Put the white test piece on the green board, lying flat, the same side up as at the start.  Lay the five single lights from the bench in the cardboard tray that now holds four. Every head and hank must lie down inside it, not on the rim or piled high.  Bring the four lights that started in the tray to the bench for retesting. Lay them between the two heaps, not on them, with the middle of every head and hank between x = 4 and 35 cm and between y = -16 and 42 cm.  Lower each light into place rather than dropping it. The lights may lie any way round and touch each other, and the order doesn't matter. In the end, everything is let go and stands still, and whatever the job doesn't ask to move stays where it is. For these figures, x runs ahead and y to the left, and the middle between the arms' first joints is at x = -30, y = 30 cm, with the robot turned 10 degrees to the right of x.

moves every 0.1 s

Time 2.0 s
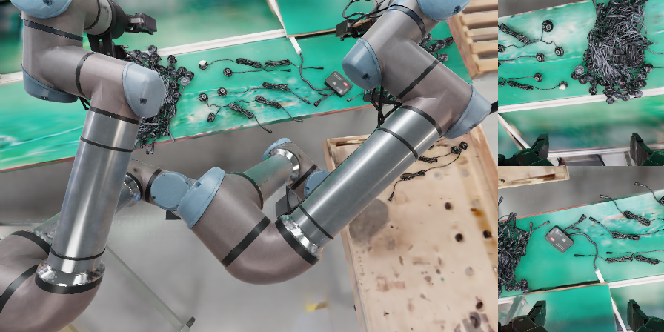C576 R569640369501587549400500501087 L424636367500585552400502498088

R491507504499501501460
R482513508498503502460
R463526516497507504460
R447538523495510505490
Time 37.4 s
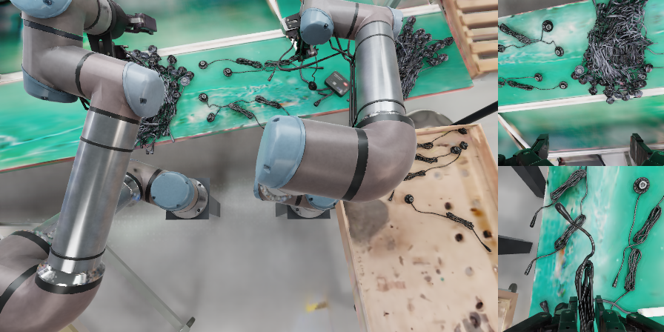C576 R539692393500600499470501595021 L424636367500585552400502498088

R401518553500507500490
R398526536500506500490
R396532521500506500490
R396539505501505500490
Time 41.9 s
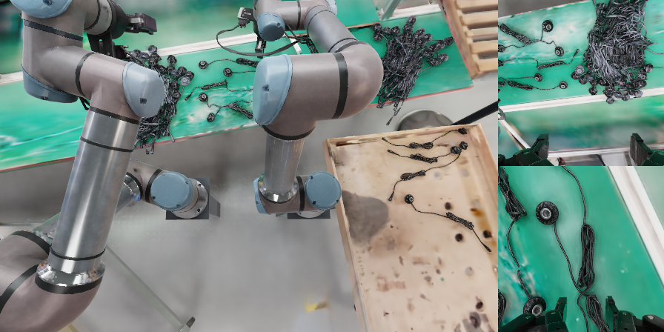C576 R510719416500600499524501597045 L424636367500585552400502498088

hold
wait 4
R492506501
R485512504
R470523508
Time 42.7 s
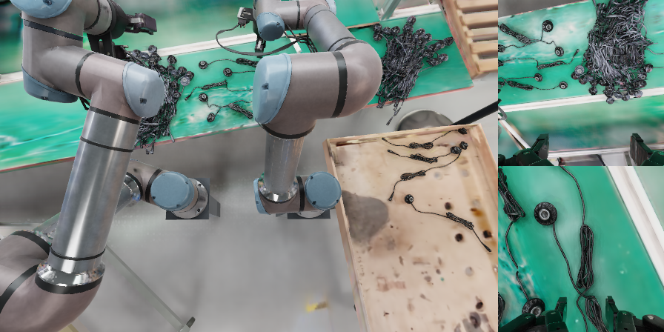C576 R509720417500600499525501597045 L424636367500585552400502498088

R458533513501500500500
R453541514
R452547515
R462547511
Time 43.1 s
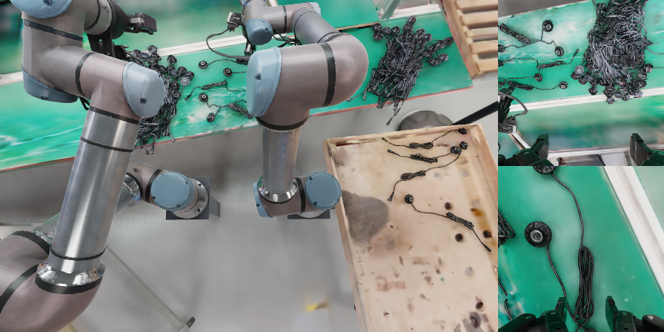C576 R498729420500600499525501597045 L424636367500585552400502498088

R472545508
R483540505
R490536503
R495526501
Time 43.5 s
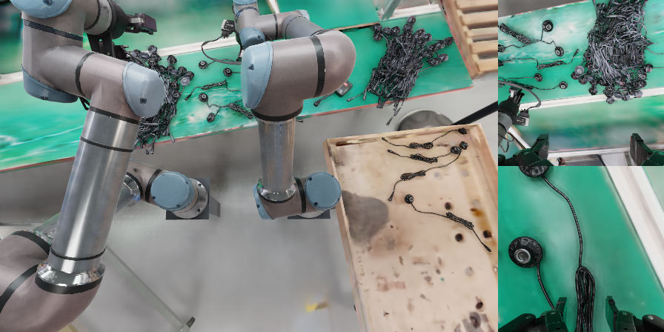C576 R493738422500600500525500597045 L424636367500585552400502498088

R498518499
R499510499
R499506499
R499503499
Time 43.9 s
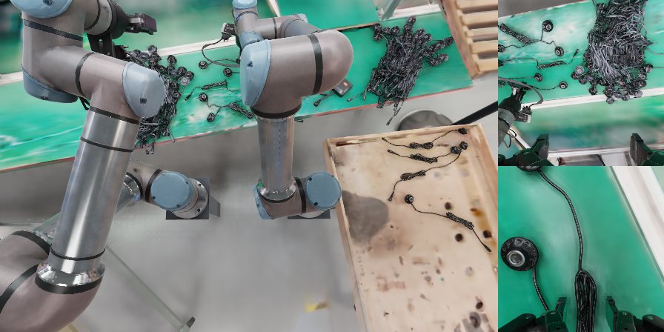C576 R493742422500600500525500597045 L424636367500585552400502498088

R499502499
hold
hold
hold
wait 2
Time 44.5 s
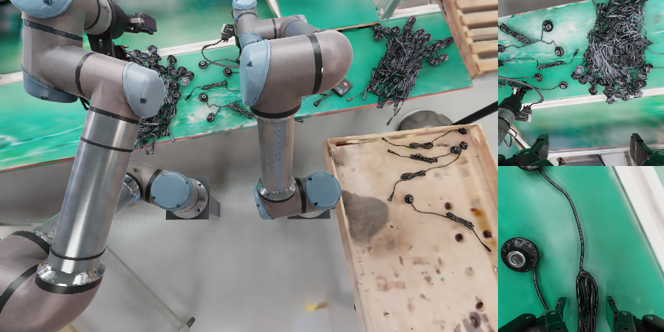C576 R493743422500600500525500597045 L424636367500585552400502498088

R500499500500500500460
R500499500500500500460
R500499500500500500460
hold
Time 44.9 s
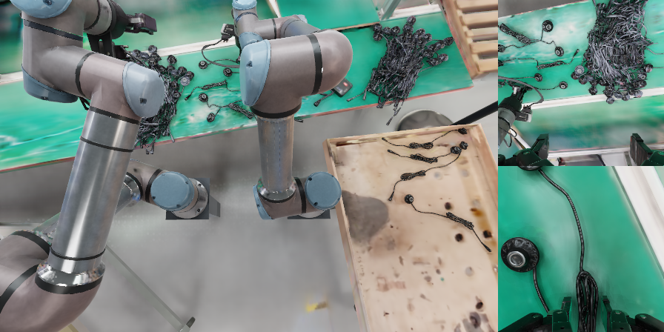C576 R493743422500600500525500597029 L424636367500585552400502498088

R500489500500500500465
R500479500501500500476
R501459499501500500476
R501441499501500500476
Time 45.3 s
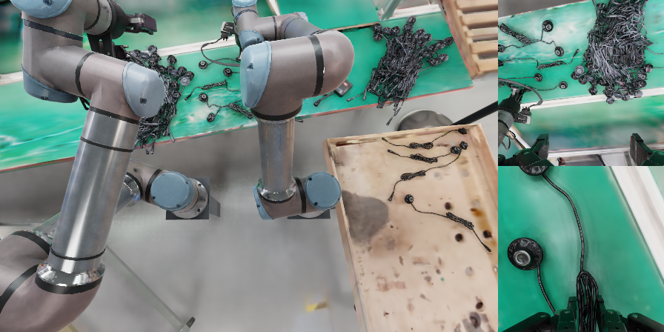C576 R493738421500600500525500597024 L424636367500585552400502498088

R501425495502500500490
R502414493504500500490
R502407490505500501490
R502403489506500501490
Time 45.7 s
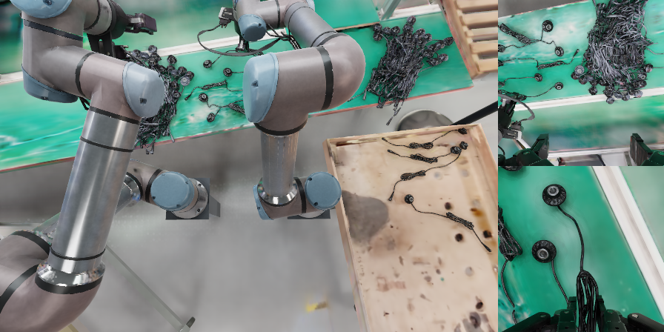C576 R493719420500600502525498597024 L424636367500585552400502498088

R502409489513500502490
R502415491521500504490
R501429492522500504490
R501442494520500504490
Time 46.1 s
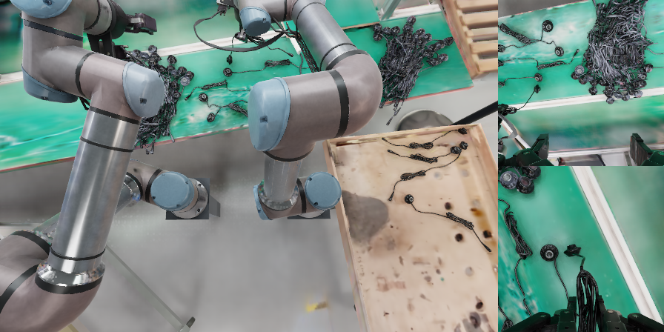C576 R494699418497599515525486596023 L424636367500585552400502498088

R501460495514500503490
R501475497509500502490
R500486499505500501490
R500493500
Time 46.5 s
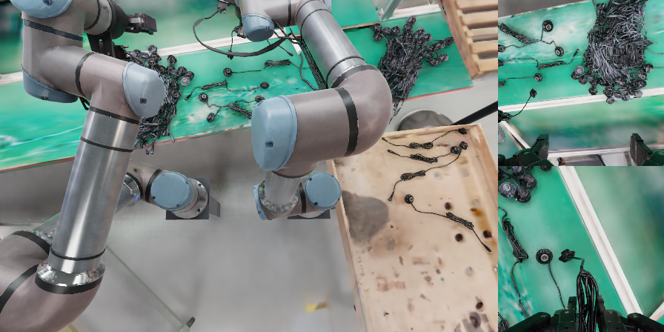C576 R494691417495597524525478594023 L424636367500585552400502498088

R500496500
hold
hold
hold
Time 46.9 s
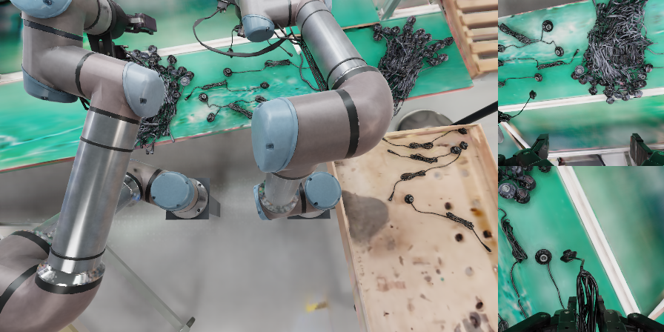C576 R494691417495597525525477594023 L424636367500585552400502498088

hold
hold
hold
hold
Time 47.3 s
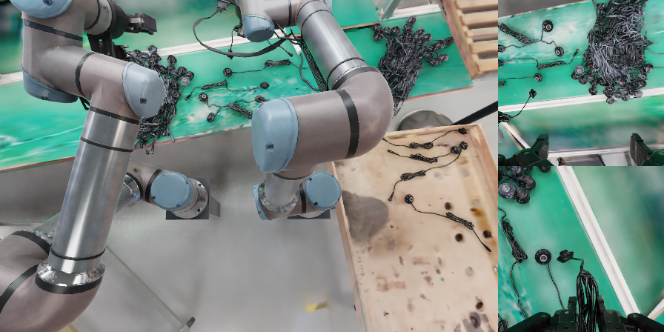C576 R494691417495597525525476594023 L424636367500585552400502498088

hold
hold
hold
hold
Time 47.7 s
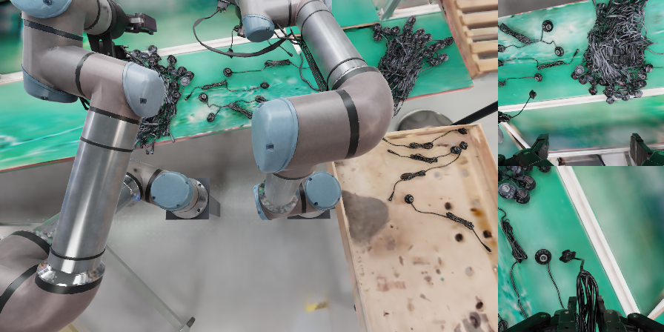C576 R494691417495597525525476594023 L424636367500585552400502498088

R511501494
R522501487
R544501474499501500490
R561500464
R577500454499502500490
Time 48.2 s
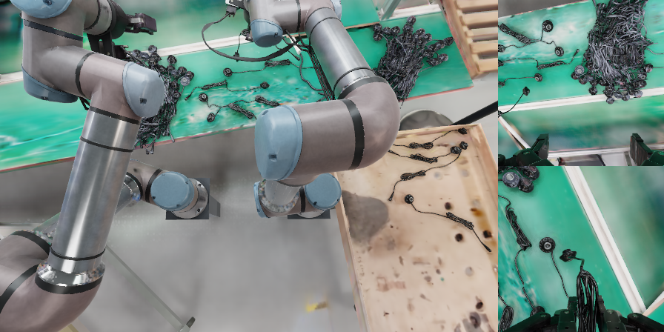C576 R501691413496597525526477594023 L424636367500585552400502498088

R587501447498502500490
R593501443497503500490
R596502441497503501490
R597502440497503501490
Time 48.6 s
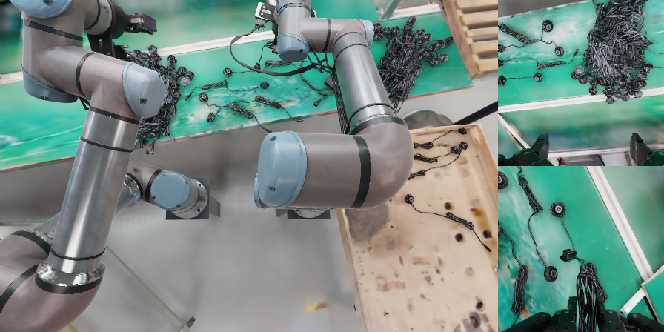C576 R522691401496597523528479594023 L424636367500585552400502498088

R598502439497503501490
R598502439496503500490
R598502439496504500490
R598502439496504500490
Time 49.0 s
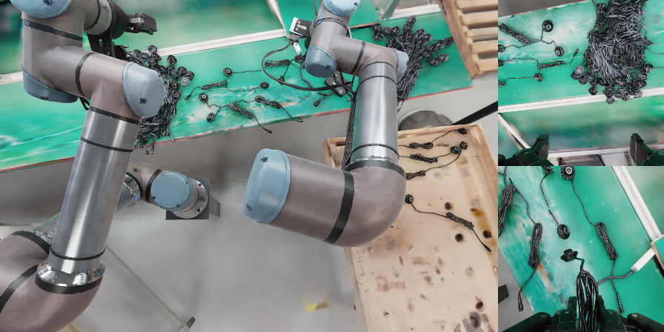C576 R549691385497598520531482594023 L424636367500585552400502498088

R598501439496504500490
R597501438496504500490
R597501438496504500490
R596503437496504500490
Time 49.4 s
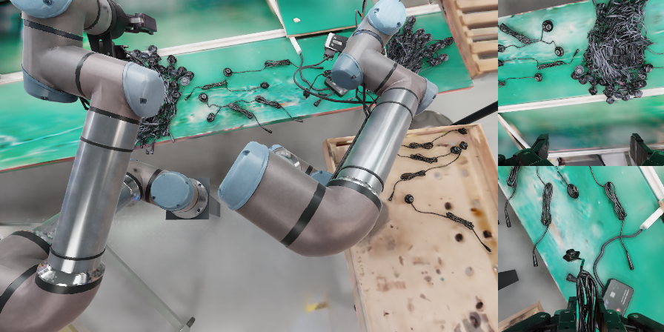C576 R573691371497599517534485593023 L424636367500585552400502498088

R595504435496504500490
R592507431496504500490
R588510427496504500490
R582514421495504500490
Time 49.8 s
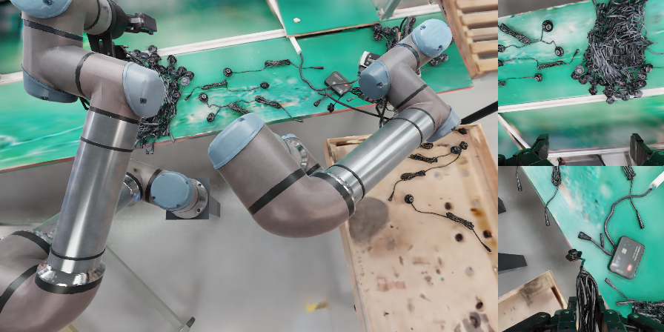C576 R596693355498599513537488592023 L424636367500585552400502498088

R577518416495504500490
R569523410495504500490
R562527406496504500490
R553531402496504500490
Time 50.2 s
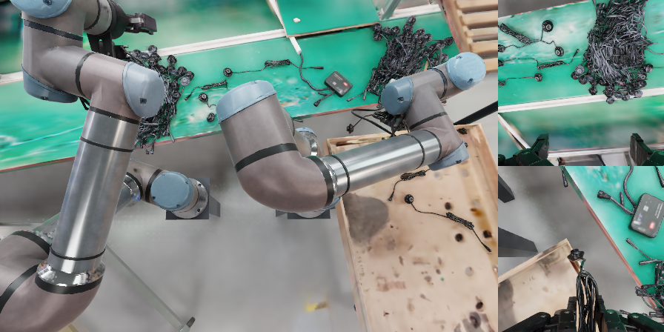C576 R613697337498600510540492591023 L424636367500585552400502498088

R545534399496504500490
R540537397496504500490
R536539396496504500490
R533540396496504500490
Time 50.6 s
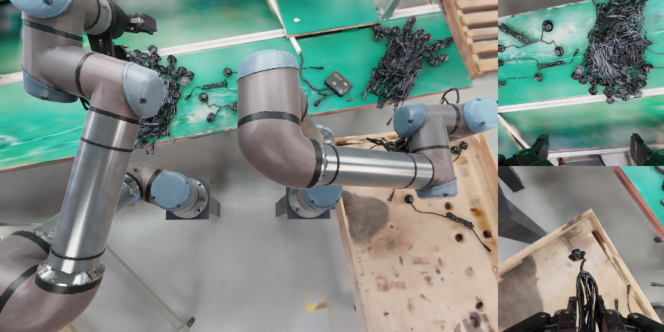C576 R625706310499600506543495590023 L424636367500585552400502498088

R532541396496504499490
R535542398496504499490
R539544400497503499490
R549546408497503500490
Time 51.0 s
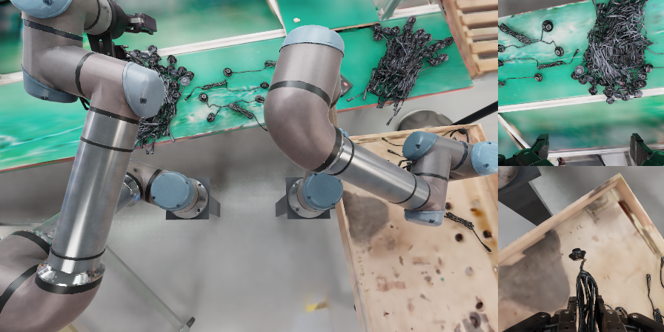C576 R635716286500600503546498589023 L424636367500585552400502498088

R557549414497503500490
R567551424497502500490
R576552432
R581555439
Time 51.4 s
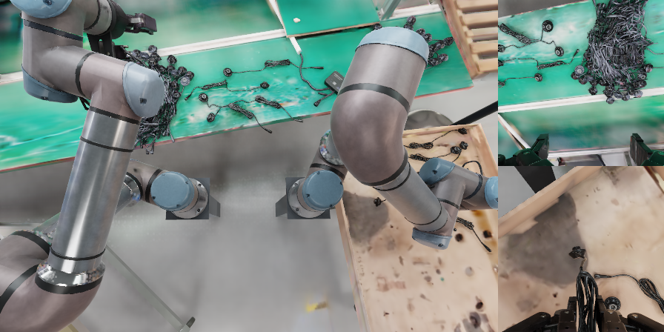C576 R650728267499600501548500588023 L424636367500585552400502498088

R584559444
R583564449
R581569452
R575573456
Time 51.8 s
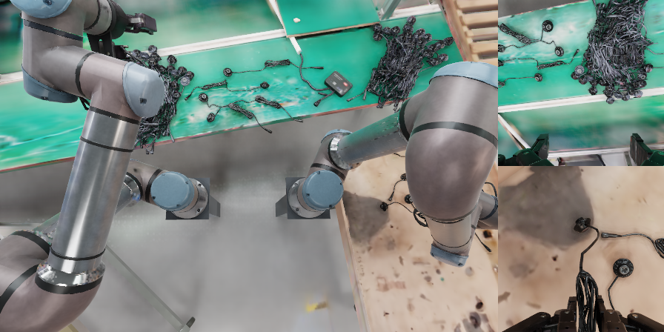C576 R670743255499600500548500588023 L424636367500585552400502498088

R569576460
R555570468
R542563475
R530553483
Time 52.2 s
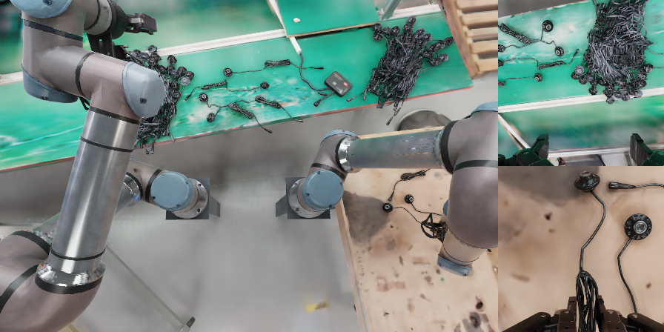C576 R684760247499600500548500588023 L424636367500585552400502498088

R521546487
R514532492
R508521495
R505512497
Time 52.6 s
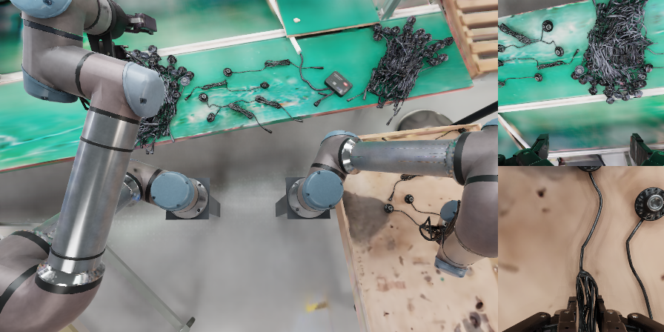C576 R688768245499600500548500588023 L424636367500585552400502498088

R502506498
R501503498
hold
hold
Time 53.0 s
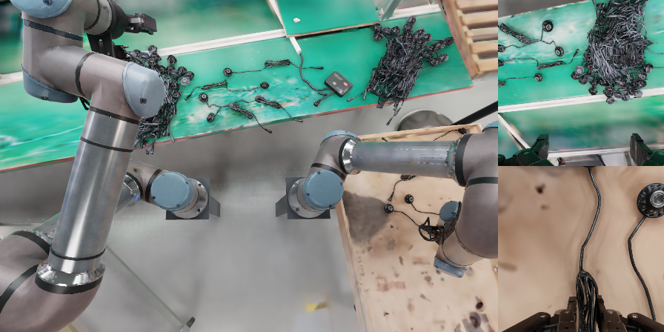C576 R688769244500600500548500588023 L424636367500585552400502498088

hold
hold
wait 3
R500499501500501500522
R500499501500501500522
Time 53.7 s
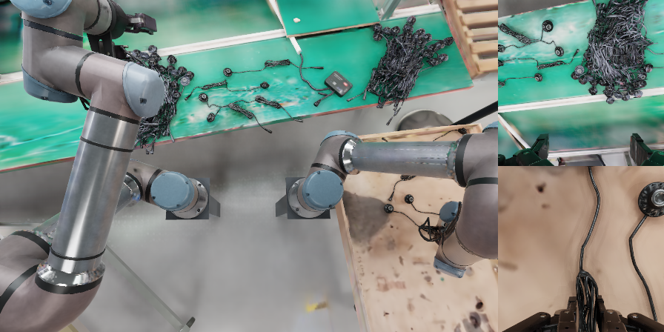C576 R688769244500600500548500588023 L424636367500585552400502498088

R500488501500501500522
R500478501500500500522
R501459505500499500521
R503445509500498500500
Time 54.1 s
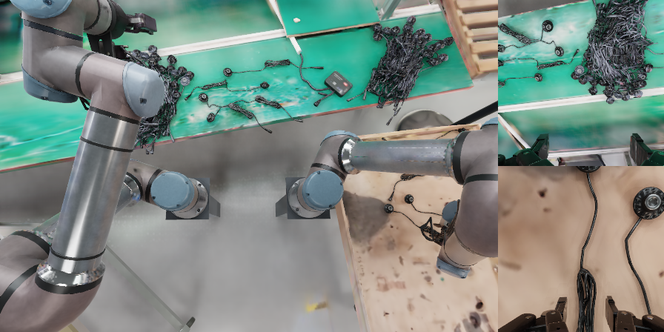C576 R688765244500600500548500588045 L424636367500585552400502498088

R508446528500496500500
R513452545500494500500
R518466566500492500500
R522478581500490500500
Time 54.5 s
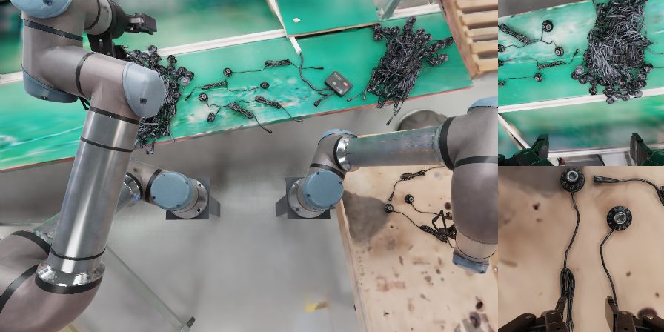C576 R691753254499600500544500590045 L424636367500585552400502498088

R524487591500489500500
R525492597500488499500
R526494600500488499500
R526497602501487500500
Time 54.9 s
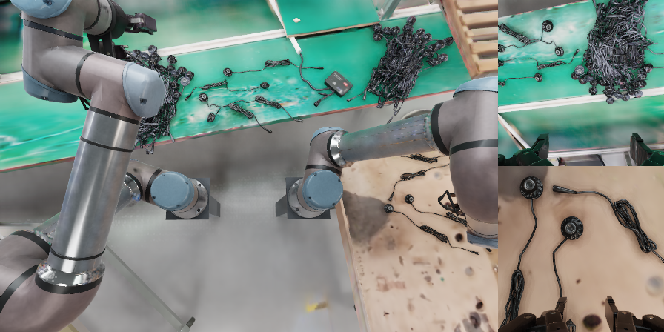C576 R696751273500600500537500593045 L424636367500585552400502498088

R526497603501487500500
R526498603501487500500
R525498600500489500500
R524498597500490500500
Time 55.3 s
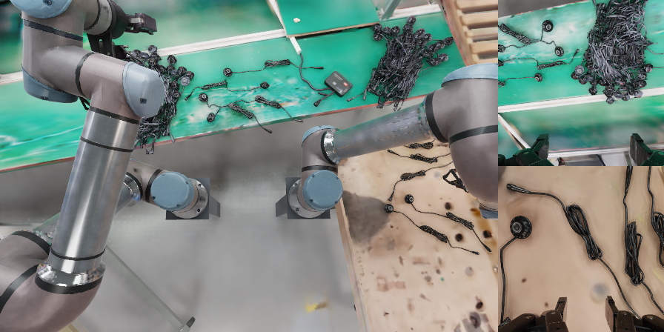C576 R704750300500600500526500597045 L424636367500585552400502498088

R520499582500492500500
R516499568500494500500
R511500546500496500500
R506500528
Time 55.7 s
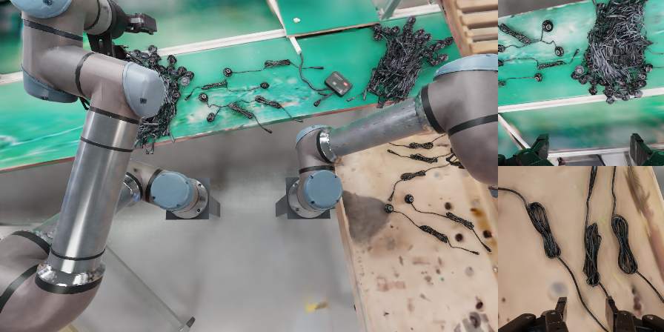C576 R708749318501600500520500598045 L424636367500585552400502498088

R503501515
R501501508
R500501504
R500501502
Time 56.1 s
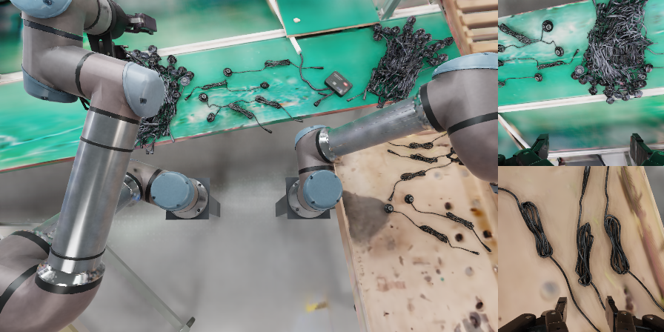C576 R708749320501600500520500598045 L424636367500585552400502498088

hold
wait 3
R491509501
R483518503
R469535506500499501500
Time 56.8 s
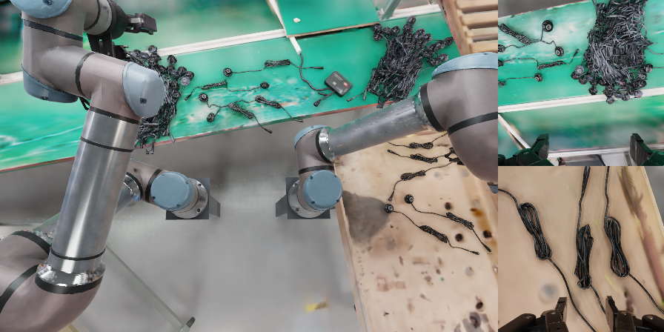C576 R707751321500600500519500598045 L424636367500585552400502498088

R457550508
R460555507
R467557506
R478551504
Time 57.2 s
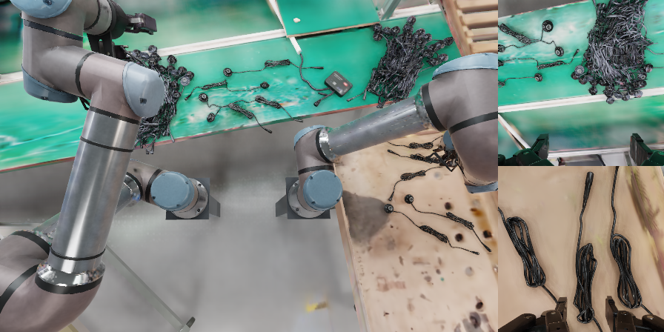C576 R698763322499600500519500598045 L424636367500585552400502498088

R487546502
R493533501
R496521501
R498512500
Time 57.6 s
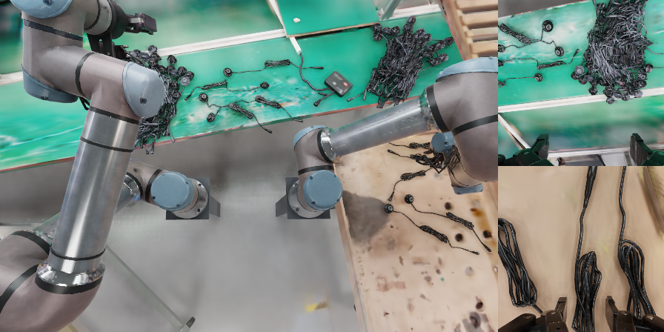C576 R696772323499600500519500598045 L424636367500585552400502498088

R498506500
R499503500
hold
hold
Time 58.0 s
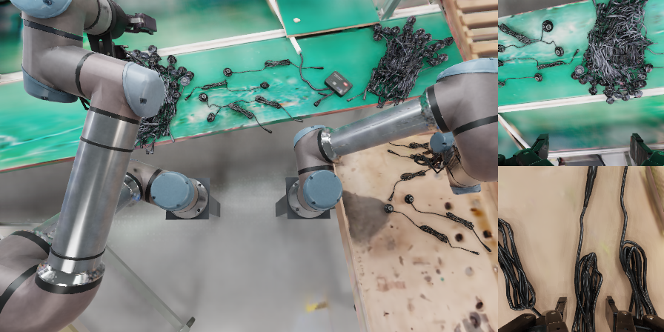C576 R695773323499600500519500598045 L424636367500585552400502498088

hold
hold
hold
R500499500500500500460
R500499500500500500460
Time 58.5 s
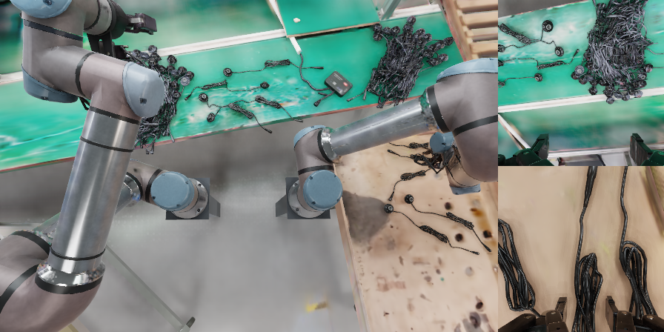C576 R695773323499600500519500598045 L424636367500585552400502498088

R500499500500500500460
hold
R500489500499500500465
R500480500499500500474
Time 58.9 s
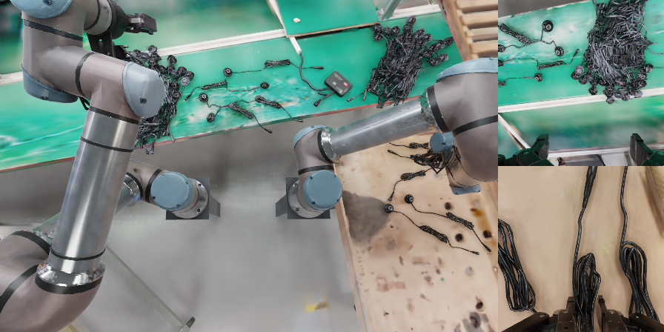C576 R695773323499600500519500598025 L424636367500585552400502498088

R501460500499500500474
R501444500500500500475
R501427500
R501415500
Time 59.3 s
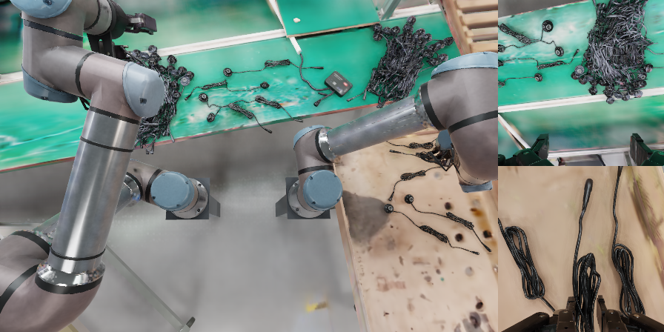C576 R695764323499600500519500598025 L424636367500585552400502498088

R501412500
R501412500
R501425500
R501437500
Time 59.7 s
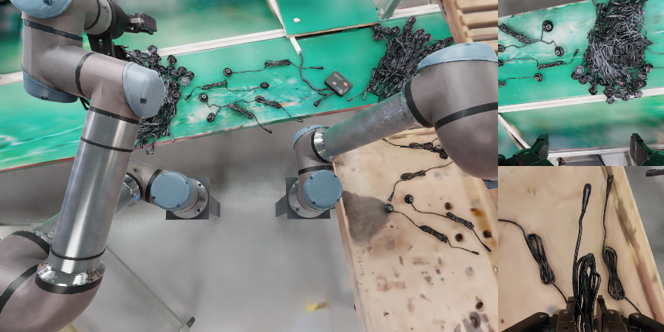C576 R695743323499600500519500598025 L424636367500585552400502498088

R501457500
R501473499
R501485499
R501492499
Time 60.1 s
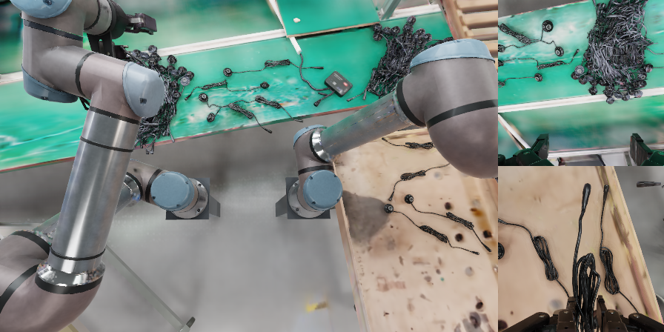C576 R695733323499600500519500598025 L424636367500585552400502498088

R501496500
R501497500
R501498500
hold
